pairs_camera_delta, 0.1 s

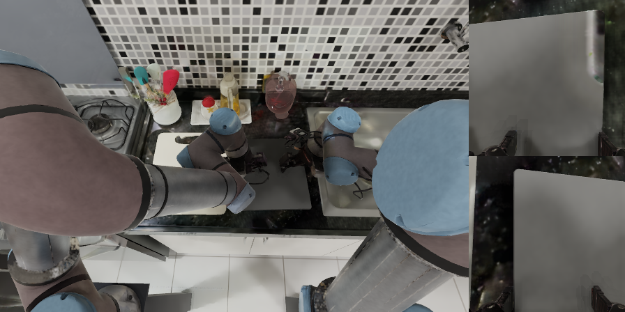R 215 55 872, -23 48 85, -97 -11 -20, 87. L 48 54 873, 24 47 85, -97 13 21, 88. Camera 806, -1 -49 -87

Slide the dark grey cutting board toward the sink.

R: position x=-2 y=-5 z=-10 rotation rx=+0.0 ry=-0.2 rz=+0.0 grip=+1 | L: position x=+2 y=-4 z=-10 rotation rx=-0.1 ry=+0.4 rz=+0.0
